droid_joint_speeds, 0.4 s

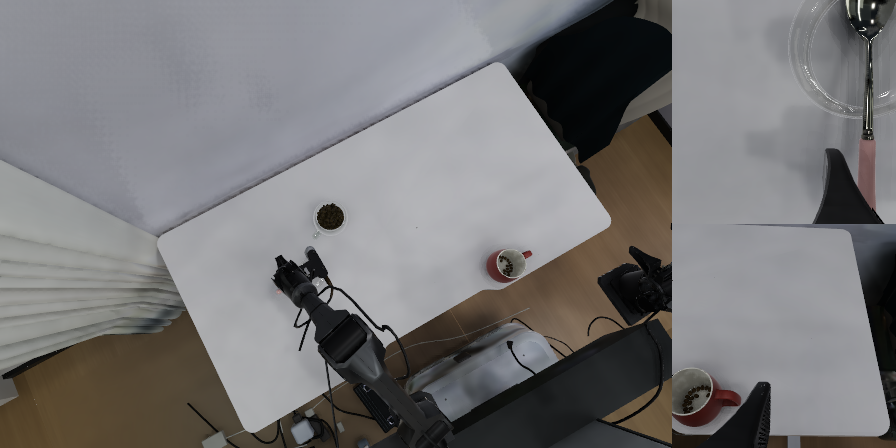R joints -5 2 -27 1 69 -4, 96 -311 363, 77 -1 -64, 1 -100 3, 100. L joints 15 139 -89 0 38 102, 435 411 63, 7 1 -100, -100 -3 -7, 36. Camera 273 373 1335, 19 -11 -98, -49 -87 0

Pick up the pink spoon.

[0.00, 0.00, 0.00, 0.00, 0.00, 0.00, 0.00, 0.00, 0.10, -0.04, 0.00, -0.06, 0.00, 0.65]
